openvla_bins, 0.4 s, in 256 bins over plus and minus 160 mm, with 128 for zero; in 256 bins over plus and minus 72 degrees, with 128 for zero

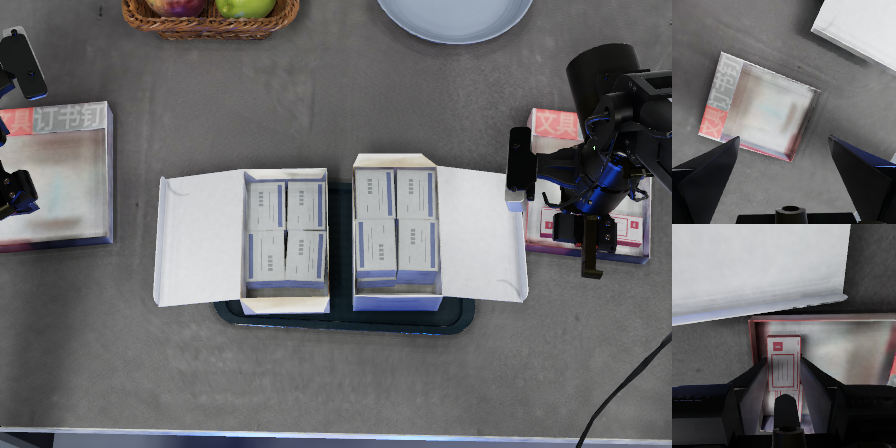R 244 -2 902, -3 37 93, 13 -92 37, 30. L -307 -52 820, 15 31 94, 44 83 -35, 87. Camera 858, 0 -37 -93

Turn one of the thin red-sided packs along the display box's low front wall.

129 128 128 128 128 128 48 128 128 128 128 128 128 255
